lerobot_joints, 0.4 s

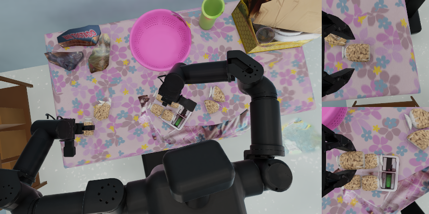R joints 96 -165 -70 -90 47 -54 51, 321 -9 103, 3 0 -100, -77 64 -2, 53. L joints -56 86 -86 -101 -87 -56 -12, 248 479 60, 1 0 -100, 19 98 1, 84. Camera 216 56 1175, 6 -1 -100, -18 -98 0
{"right_j1.pos": 95.5, "right_j2.pos": -165.5, "right_j3.pos": -70.4, "right_j4.pos": -90.1, "right_j5.pos": 46.5, "right_j6.pos": -53.9, "right_j7.pos": 51.3, "right_grip.pos": 52, "left_j1.pos": -55.9, "left_j2.pos": 86.2, "left_j3.pos": -85.6, "left_j4.pos": -101.3, "left_j5.pos": -86.6, "left_j6.pos": -55.7, "left_j7.pos": -12.5, "left_grip.pos": 82}

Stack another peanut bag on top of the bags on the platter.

{"right_j1.pos": 97.1, "right_j2.pos": -166.2, "right_j3.pos": -69.8, "right_j4.pos": -89.2, "right_j5.pos": 49.2, "right_j6.pos": -53.4, "right_j7.pos": 49.9, "right_grip.pos": 66, "left_j1.pos": -52.9, "left_j2.pos": 81.0, "left_j3.pos": -88.1, "left_j4.pos": -95.4, "left_j5.pos": -89.3, "left_j6.pos": -51.0, "left_j7.pos": -10.7, "left_grip.pos": 78}
